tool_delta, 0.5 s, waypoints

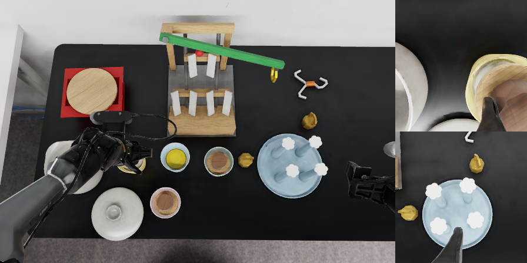R 316 531 84, 6 83 55, 99 0 -11, 83. L -172 727 160, 0 99 17, 100 0 0, 38. Camera 859, 0 96 28, 100 0 0

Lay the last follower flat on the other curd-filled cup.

R500501500500501501500 L496501521500500500488
